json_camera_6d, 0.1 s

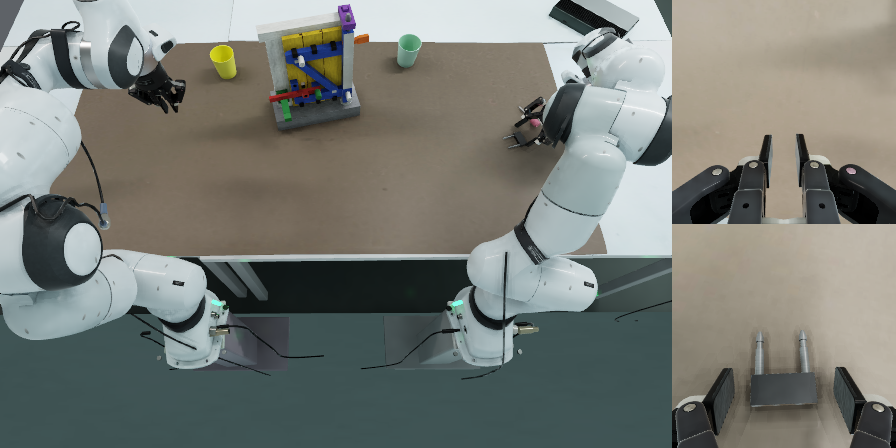R 581 -277 1220, -63 45 63, -25 -89 39, 73. L -425 -299 1002, -1 31 95, 100 -8 4, 22. Camera 1034, 0 -40 -92
{"right": {"position": [0.581, -0.277, 1.220], "rotation": [-0.732, -0.088, -0.676, -0.249, -0.888, 0.386], "gripper": 0.073}, "left": {"position": [-0.425, -0.299, 1.002], "rotation": [-0.084, -0.947, 0.309, 0.996, -0.077, 0.036], "gripper": 0.022}}

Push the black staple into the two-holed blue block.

{"right": {"position": [0.586, -0.272, 1.229], "rotation": [-0.745, -0.082, -0.663, -0.251, -0.885, 0.391], "gripper": 0.073}, "left": {"position": [-0.425, -0.299, 1.002], "rotation": [-0.085, -0.947, 0.309, 0.996, -0.078, 0.035], "gripper": 0.022}}
